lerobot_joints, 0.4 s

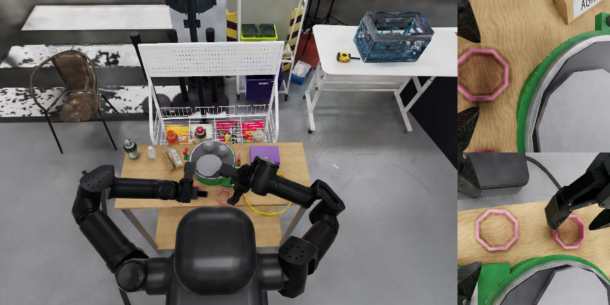R joints -58 -42 62 -123 -34 79 42, 408 -49 156, 6 41 -91, 99 -16 0, 84. L joints 79 137 52 -122 138 5 54, 436 115 111, 41 -7 -91, -17 -99 1, 83. Camera -147 -31 1361, 54 -1 -84, -2 -100 1
{"right_j1.pos": -58.3, "right_j2.pos": -41.6, "right_j3.pos": 62.0, "right_j4.pos": -122.8, "right_j5.pos": -34.0, "right_j6.pos": 79.0, "right_j7.pos": 41.8, "right_grip.pos": 89, "left_j1.pos": 78.7, "left_j2.pos": 136.6, "left_j3.pos": 52.0, "left_j4.pos": -122.1, "left_j5.pos": 137.9, "left_j6.pos": 5.0, "left_j7.pos": 53.7, "left_grip.pos": 88}

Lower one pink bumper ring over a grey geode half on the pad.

{"right_j1.pos": -58.2, "right_j2.pos": -41.7, "right_j3.pos": 62.0, "right_j4.pos": -123.1, "right_j5.pos": -34.0, "right_j6.pos": 78.9, "right_j7.pos": 41.8, "right_grip.pos": 88, "left_j1.pos": 78.7, "left_j2.pos": 136.7, "left_j3.pos": 52.0, "left_j4.pos": -121.9, "left_j5.pos": 137.9, "left_j6.pos": 5.0, "left_j7.pos": 53.6, "left_grip.pos": 65}
